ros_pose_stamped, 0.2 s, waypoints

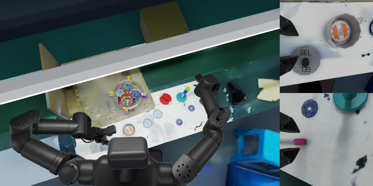R 476 -504 51, -18 -11 -98, 56 -83 -1, 34. L 168 146 59, -4 -35 -93, -95 -28 15, 45. Camera 76 -48 1329, 32 1 -95, 6 -100 1
right_pose: {position: {x: 0.4760, y: -0.5036, z: 0.0507}, orientation: {x: 0.950, y: 0.294, z: -0.101, w: 0.027}}
right_gripper: {position: 0.0344}
left_pose: {position: {x: 0.1680, y: 0.1463, z: 0.0589}, orientation: {x: 0.794, y: -0.581, z: 0.088, w: 0.158}}
left_gripper: {position: 0.0452}

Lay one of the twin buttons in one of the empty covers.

right_pose: {position: {x: 0.4759, y: -0.5038, z: 0.0507}, orientation: {x: 0.950, y: 0.294, z: -0.101, w: 0.027}}
right_gripper: {position: 0.0346}
left_pose: {position: {x: 0.1849, y: 0.1543, z: 0.0603}, orientation: {x: 0.876, y: -0.465, z: 0.062, w: 0.109}}
left_gripper: {position: 0.0462}
